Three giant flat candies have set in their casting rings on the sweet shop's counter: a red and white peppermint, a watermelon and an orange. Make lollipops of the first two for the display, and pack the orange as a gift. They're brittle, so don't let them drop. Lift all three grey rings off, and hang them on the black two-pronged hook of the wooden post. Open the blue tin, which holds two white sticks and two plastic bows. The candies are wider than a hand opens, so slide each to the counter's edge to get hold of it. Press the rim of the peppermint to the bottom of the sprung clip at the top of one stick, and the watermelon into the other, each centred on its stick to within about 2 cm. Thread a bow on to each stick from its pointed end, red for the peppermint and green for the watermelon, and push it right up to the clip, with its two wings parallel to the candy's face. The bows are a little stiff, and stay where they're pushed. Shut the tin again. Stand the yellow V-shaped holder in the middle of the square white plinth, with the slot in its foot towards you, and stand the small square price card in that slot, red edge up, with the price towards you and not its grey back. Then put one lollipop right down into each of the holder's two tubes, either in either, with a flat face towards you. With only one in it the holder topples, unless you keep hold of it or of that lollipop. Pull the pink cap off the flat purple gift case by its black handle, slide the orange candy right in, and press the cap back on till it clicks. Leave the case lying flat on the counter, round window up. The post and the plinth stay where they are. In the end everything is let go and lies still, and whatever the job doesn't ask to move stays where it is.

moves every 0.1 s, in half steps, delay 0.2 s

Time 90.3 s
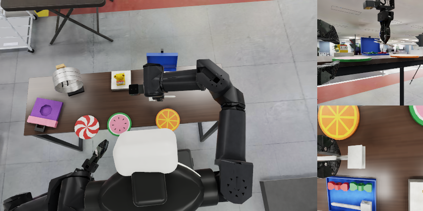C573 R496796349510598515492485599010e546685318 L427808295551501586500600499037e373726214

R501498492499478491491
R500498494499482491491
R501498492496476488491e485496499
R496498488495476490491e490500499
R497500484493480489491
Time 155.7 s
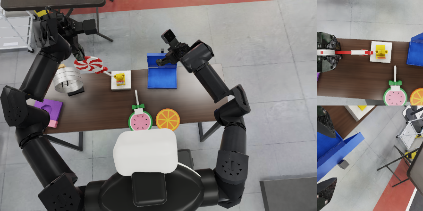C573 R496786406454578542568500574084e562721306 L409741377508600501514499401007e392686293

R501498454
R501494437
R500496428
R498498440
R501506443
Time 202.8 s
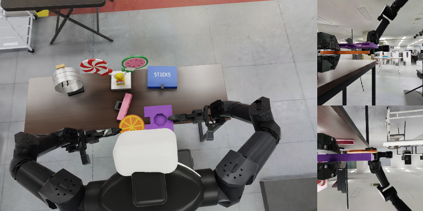C573 R504790318400500491500400500015e592716293 L447797306597500524500600500007e374718262

R503514492501490498490 L487498495500506500494
R502514494500490500490 L490500499502506501494
R503508499 L494502498
R502506501
R503502499
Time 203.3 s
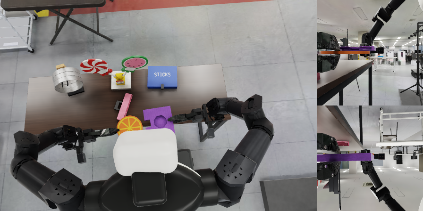C573 R504793317402499482501400500015e586719296 L444796305598500519500600500007e375718263

L499500496
L499500496
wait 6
L501496503
L502490507
L503488510
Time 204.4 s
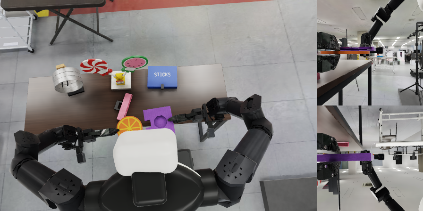C573 R504793316402500482500400500015e586719296 L444796305598500518500600500007e375718263

L503490510
L506490506
L509490505
L511490506
L512494508
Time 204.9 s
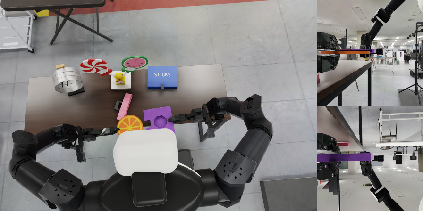C573 R504793316402500482500400500015e586719296 L445794306598500518500600500007e374716263

L512496508
L511498506
L514498507
L516498508
L515498505
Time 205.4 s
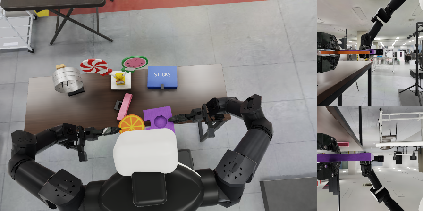C573 R504793316402500482500400500015e586719296 L447793306598500518500600500007e373716263

L513498505e500508494
L515500505e500508494
L509500503
L504500501
hold
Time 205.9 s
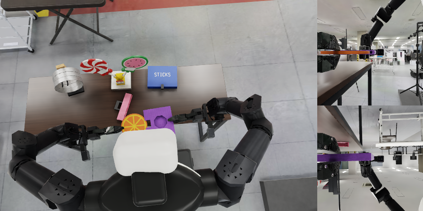C573 R504793316402500482500400500015e586719296 L450793307598500518500600500007e374717263

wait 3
L518500504
L534500505
L556498509
L566498510
L545498505
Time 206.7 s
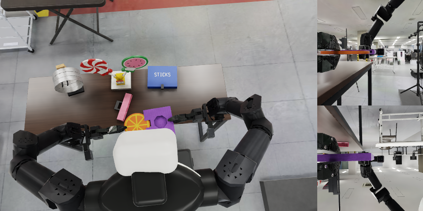C573 R504793316402500482500400500015e586719296 L455793308598501518499600500007e374717263

L543498504
L554500510
L547498506
L537498504
L538500507
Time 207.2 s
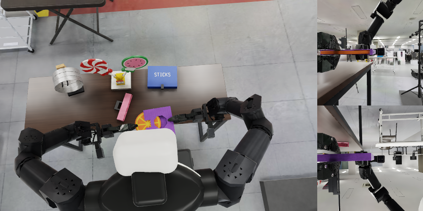C573 R504793316402500482500400500015e586719296 L467793310598501518499600500007e377720265

L542498506
L522498503
L518500504
L520500505
L522498503
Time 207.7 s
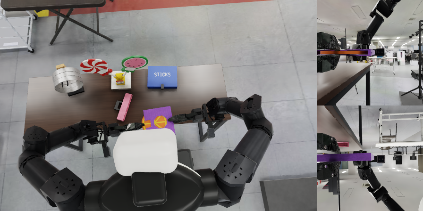C573 R504793316402500482500400500015e586719296 L476793311598500518500600500007e379721267

L516498501
L515500501
L514500503
L516500503
L514498503e502510494
